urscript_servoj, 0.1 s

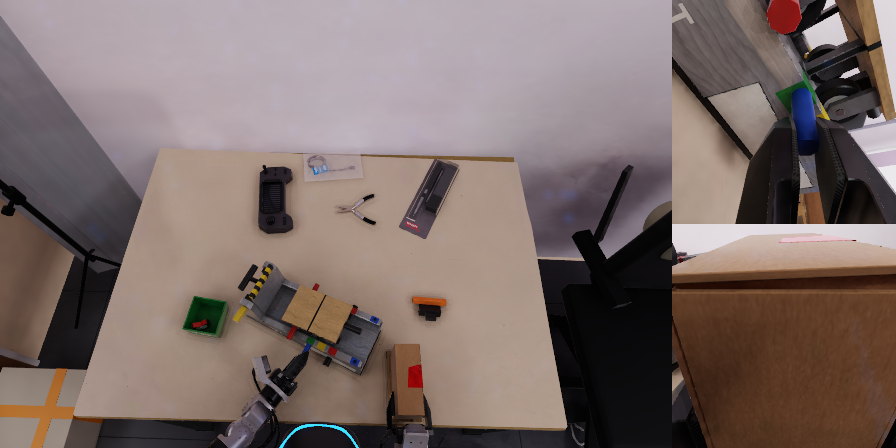R joints 5 -57 61 -11 14 -48 -62, 200 -175 55, 100 3 -1, 3 -100 0, 63. L joints -6 45 -35 -17 -102 -8 -7, 278 68 65, 82 -57 -8, -13 -32 94, 12. Camera 67 -24 1099, 48 3 -88, 5 -100 -1
servoj([0.0939, -0.9973, 1.0564, -0.1908, 0.2436, -0.8350, -1.0908]) # right
rq_move(58) # right
servoj([-0.1098, 0.7770, -0.6046, -0.3011, -1.7810, -0.1333, -0.1212]) # left
rq_move(219) # left

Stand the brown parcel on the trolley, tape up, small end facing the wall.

servoj([0.0893, -0.9965, 1.0494, -0.1944, 0.2428, -0.8301, -1.0947]) # right
rq_move(98) # right
rq_move(255) # left
